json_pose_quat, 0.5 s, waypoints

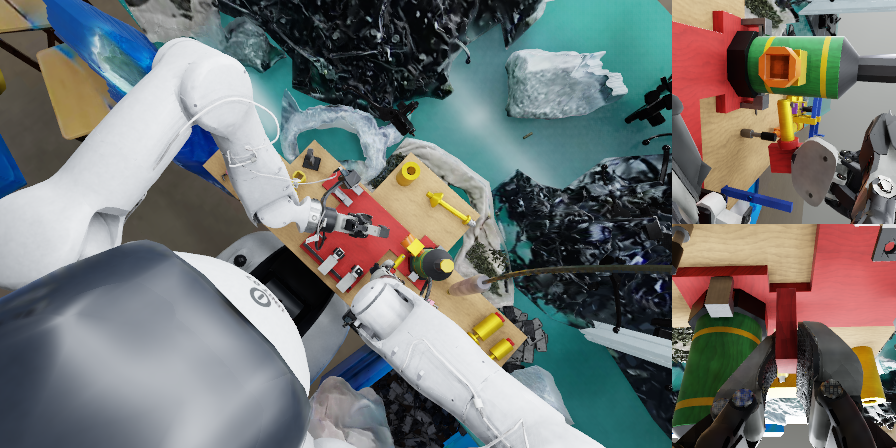R 292 -153 154, 25 2 -97, -1 100 2, 11. L 351 -66 159, 53 -80 -27, 4 -29 96, 99. Camera 241 -31 985, 6 6 -100, 69 -73 0
{"right": {"position": [0.292, -0.153, 0.154], "rotation": [0.127, -0.001, 0.992, 0.009], "gripper": 0.011}, "left": {"position": [0.351, -0.066, 0.159], "rotation": [0.566, 0.775, 0.180, 0.214], "gripper": 0.099}}

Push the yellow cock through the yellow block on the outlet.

{"right": {"position": [0.296, -0.156, 0.152], "rotation": [0.146, -0.004, 0.989, 0.001], "gripper": 0.000}, "left": {"gripper": 0.100}}
